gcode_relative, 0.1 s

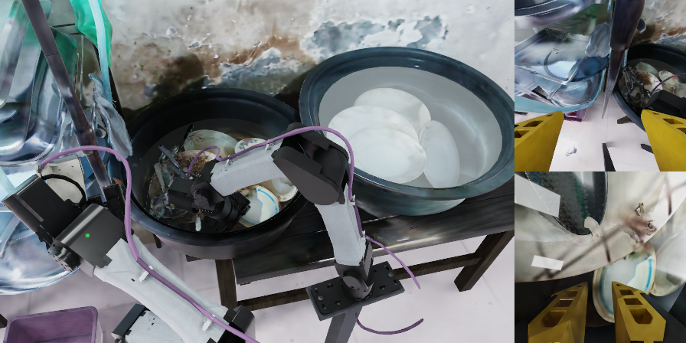R 263 -26 39, 36 -36 -86, 36 -80 48, 26. L 189 275 312, 84 1 -55, 2 -100 2, 93. Camera -362 129 945, 62 -21 -76, -32 -95 0

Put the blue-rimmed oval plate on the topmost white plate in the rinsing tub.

T1 G91 G1 X-0.3 Y-1.9 Z-2.9 A-0.4 B0.5 C-0.2 S25.8
